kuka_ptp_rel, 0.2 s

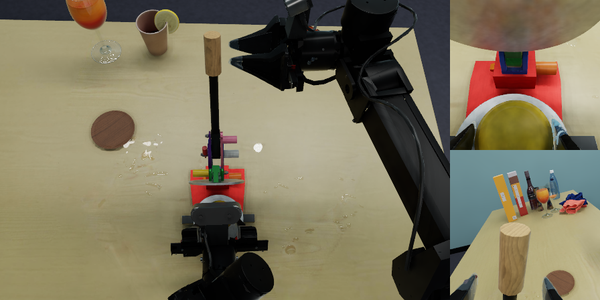R joints 12 134 130 0 -80 15, 515 -33 316, -1 100 0, 94 1 -35, 45. L joints -58 110 59 5 -49 -40, 342 -2 54, 87 1 -49, 2 -100 2, 57. Camera 158 -11 746, 42 0 -91, -1 -100 0

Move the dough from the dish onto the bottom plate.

R: GRIP(46.8)
L: PTP_REL {A1 0.12, A2 -0.09, A3 -0.13, A4 0.06, A5 0.08, A6 0.13}
L: GRIP(55.0)
